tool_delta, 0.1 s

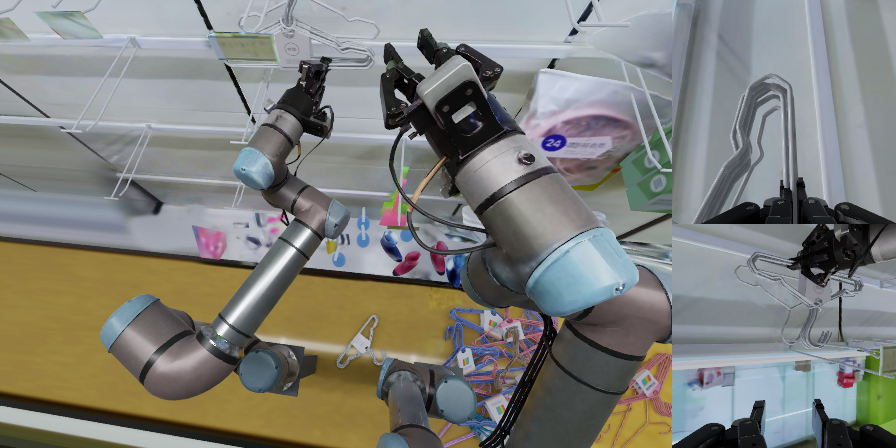R 65 275 337, -38 0 92, -92 -1 -38, 41. L -62 507 589, 44 1 90, -4 100 1, 5. Camera 1883, -7 92 38, 100 8 0

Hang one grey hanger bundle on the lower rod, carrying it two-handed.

R500500500500500500499 L500500500500500500498
